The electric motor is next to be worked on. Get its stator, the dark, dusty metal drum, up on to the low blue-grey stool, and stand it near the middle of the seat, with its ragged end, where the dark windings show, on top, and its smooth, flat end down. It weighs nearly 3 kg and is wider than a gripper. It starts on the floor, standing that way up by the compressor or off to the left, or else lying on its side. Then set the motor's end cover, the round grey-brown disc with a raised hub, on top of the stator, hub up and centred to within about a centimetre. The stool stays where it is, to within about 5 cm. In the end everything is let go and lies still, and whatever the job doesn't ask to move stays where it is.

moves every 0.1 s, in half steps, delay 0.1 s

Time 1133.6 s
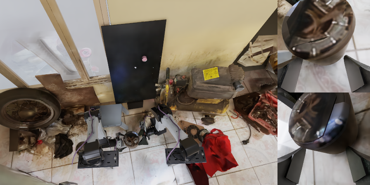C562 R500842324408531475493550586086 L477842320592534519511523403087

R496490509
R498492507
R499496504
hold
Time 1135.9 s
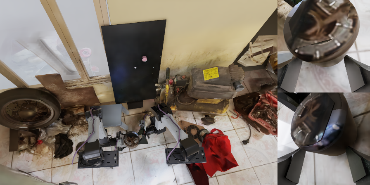C562 R499840325408529474492552585087 L478842321592535518511521403087

R476492487497492503504 L524482496514508488504
R474492488497492503500 L524482496514508488500
R476492485497492503500 L524482496513508487500
R476492487497492503500 L524482496513508487500
R476492487497492503500 L524482496514508488500
R474492488497492503500 L524482496514508488500
R476492485497492503500 L524482496513508487500
R476492487497492503500 L524482496513508487500
R476492487497492503500 L524482496513508487500
R476492485497492503500 L524482496513508487500
R476492485497492503500 L524482496513508487500
R476492485497492503500 L524482496513508487500
R476492485497492503500 L524482496513508487500
R476492485497492503500 L524482496513508487500
R476492487497492503500 L524482496513508487500
R465476482499486513490 L531456499518508471490
R453462476502480524490 L538432503522508456490
R444438474498476533490 L544416494511504444490
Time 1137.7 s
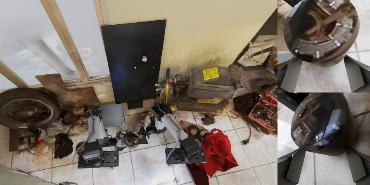C562 R499840325408529474492552585086 L478842321592535517510521403087

R436416474494470543490 L547398482501498434490
R439402453480462544490 L549394472485494431490
R442388430468454545490 L550388461470490429490
R445386427454454540490 L551382457457486426490
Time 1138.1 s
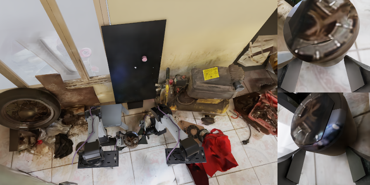C562 R498840325407528476495553585085 L477842321592536515509519402087

R451384423443454536490 L552374452448480422490
R453386425436456534490 L554370450439476420490
R455388426433456531490 L555368448433470417490
R457392432444456532490 L557372455443470419490
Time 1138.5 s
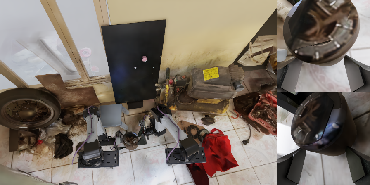C562 R498837322407526474497566575084 L476840318593536510509503400086

R456398439446458532490 L559372453439464420490
R457400440445458530490 L560372449431460420490
R458404444452458530490 L561374452436458423490
R457408451454458530490 L561376454432454422490
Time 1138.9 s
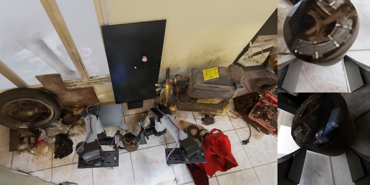C562 R497836320407523472500576564083 L475838315594534505510489401085

R457412457456460529490 L561378452426450423490
R458412461451462528490 L559380463422446424490
R458412461448464525490 L557382470420444425490
R453398468453464528490 L554372485416440426490
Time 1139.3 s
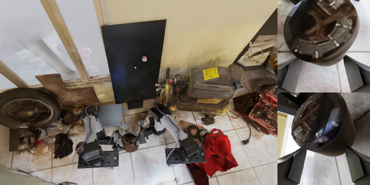C562 R496834321407521471502584555082 L474837315595531503511476403085

R450382473458464529490 L551364498414438426490
R500500500500500500490 L500500500500500500490
R500500500500500500485 L500500500500500500484
R495500505504500501488 L506500492497498497485
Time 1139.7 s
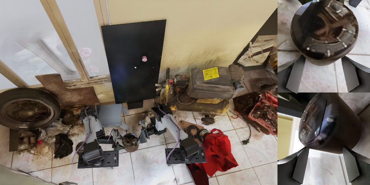C562 R499834319407521471504587549070 L474837315595530502511472405075

R495508512507500502493 L515498486494494491487
R493508512509500502500 L518502479494494491491
R492508510511498503500 L518502479494494491492
R493508512511500503500 L519500477494492491492
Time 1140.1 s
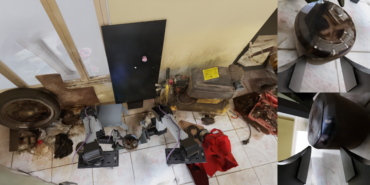C562 R500834318406521471505588547062 L474837315595531502510473404070

R495512514513496501525 L515498478494492493518
R497516515515492501525 L512496481497492495518
R502516508515488501516 L506496484501492498514
R510512491510486498500 L496500483505496505500
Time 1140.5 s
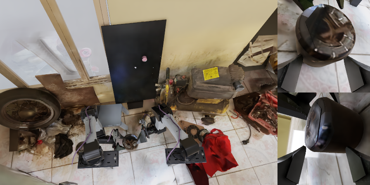C562 R498836322407521471502584554086 L475836315596528504512473405087

R513504487512484499500 L490502486508496508500
R515502486516482500500 L487498487507496511500
R515504486519484502500 L484508494513498513500
R513506485521484501500 L481518505523498517500
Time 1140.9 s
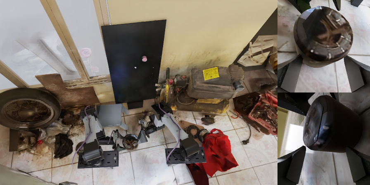C562 R499835322409522465496580560086 L475835315595530506514477404087

R510516481526488498500 L481526505525498517500
R509526479534490496500 L483530504525500517500
R504532485542494494500 L484532502522500515500
R498536490550494494500 L489532497522500513500
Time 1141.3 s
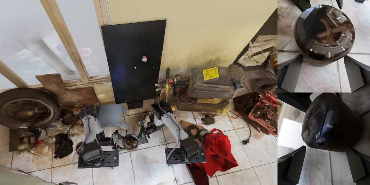C562 R500836320410524464492572569086 L474836316594532510515487402087

R491532504552496496500 L493532489522500513500
R486528518550498496500 L495532487526500512500
R485526524547500497500 L497534486530500513500
R484524520540500496500 L503532487538500513500
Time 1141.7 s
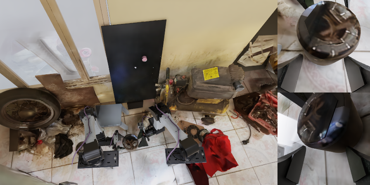C562 R498839319411531467489556582086 L474838317593534512515495401087

R484524512536500497500 L507526488544502512500
R492522502528502495500 L508520490540502511500
R497522503521502495500 L506516490531502507500
R500522502515502494500 L502514493522500505500
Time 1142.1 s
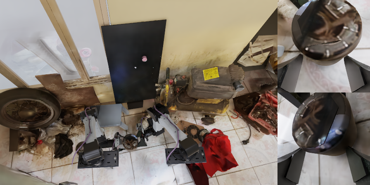C562 R496839320411533469487548587087 L475840316592536516513508401087

R500522502513502495500 L499512496517498504500
R500522502513502495500 L499512496517498504500
R500522502513502495500 L499512496515498504500
R500520502513502495500 L499510496515498503500
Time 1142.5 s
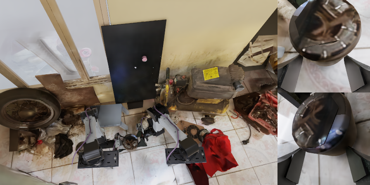C562 R496839320411533469487548587087 L475841315592535517513512402087

R502520501513502495500 L498506499509498504500
R503518503511502495500
R505514503507502496500
R504508501
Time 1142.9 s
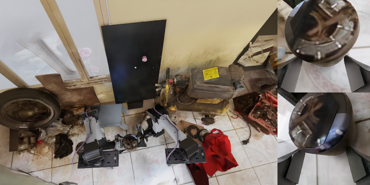C562 R496840320411536471488544589087 L475841315592536519513517402087

R504504501
R502502501
R502502500
hold
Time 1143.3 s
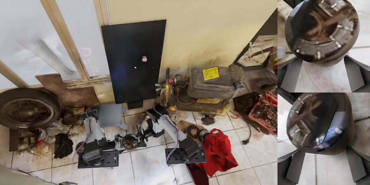C562 R496841320411537472489543590087 L475841315591536519513517402087

hold
hold
hold
R497498497 L504500499500502500500
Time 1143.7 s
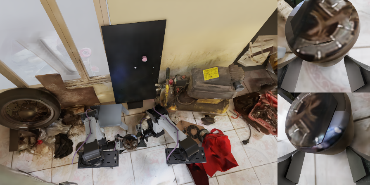C562 R496842320411537472489542590087 L475841315591536519514517402087

R493496498 L510498498
R488496495496498501500 L512496499503502497500
R485494489494496501500 L513494501505504495500
R483492488495494503500 L517490502508506492500
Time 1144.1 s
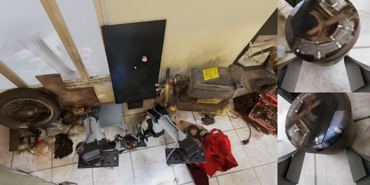C562 R496842320411537472489542590087 L475841315591537520514517402087

R480488484493494504500 L519488504510506491500
R478486487493494504500 L520486505510506489500
R478486485493494506500 L522484505512506489500
R478486487493494506494 L522484505511506487494
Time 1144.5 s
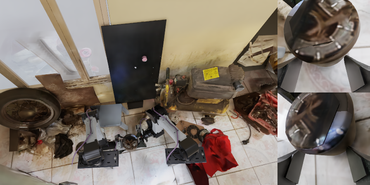C562 R496842320412537471489542590087 L475842315591537519514517402087

R478484487493494506494 L520484505511506487494
R478484487493494506494 L520484505511506487494
R478484487493494506504 L522484505511506487504
R478484487493494506500 L522484505511506487500
R478484487493492506500 L520484505511506487500
R478484487493492506500 L520484505511506487500
R478484487493494506500 L520484505511506487500
R478484487493494506500 L520484505511506487500
R478484487493494506500 L520484505511506487500
R478484487493494506500 L522484505511506487500
R478484487493492506500 L520484505511506487500
R478484487493492506500 L520484505511506487500
R478484487493492506500 L520484505511506487500
R478484487493494506500 L520484505511506487500
R478484487493492506500 L522484505511506487500
R478484487493494506500 L520484505511506487500
R478484487493494506500 L520484505511506487500
R500490498495500503514 L509492502502504491514
R516494506496504501500 L497498497495500495500
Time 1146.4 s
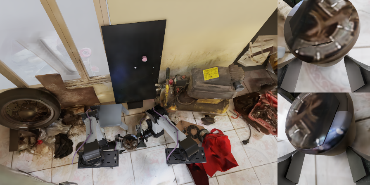C562 R496842320412537471489543590087 L475842315591537519514517402087

R523496511496506499500 L493502496491500496500
R531498511485514496500 L495502495487502497500
R535498510469522491500 L498504492483504498500
R532496503456524488500 L502504489484508500500
